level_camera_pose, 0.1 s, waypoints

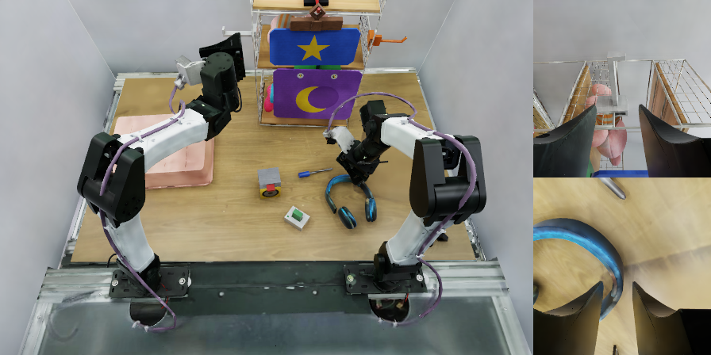R 249 824 460, -25 96 11, 57 5 82, 31. L -92 536 684, -13 0 99, -1 -100 0, 46. Camera 861, -2 87 49, 100 2 0
R562706365475596511557505582031 L477634421487500599499400500046

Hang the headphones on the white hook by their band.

R562709365475596511557505582030 L477634421486500599500400500046
